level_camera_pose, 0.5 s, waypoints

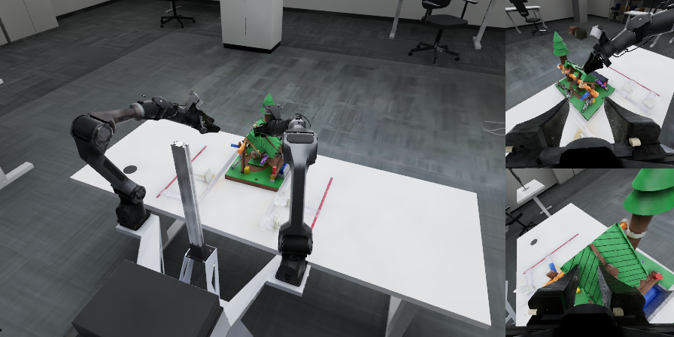R 29 735 1157, -56 61 56, 81 27 52, 32. L -152 647 1078, 77 52 36, 42 1 -91, 59. Camera 926, 0 62 78, 100 1 0
R507684539444561556581527552032 L462662519577552536542501409059

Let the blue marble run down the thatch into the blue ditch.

R515680532449566555584526547032 L462662519577552536542501409060
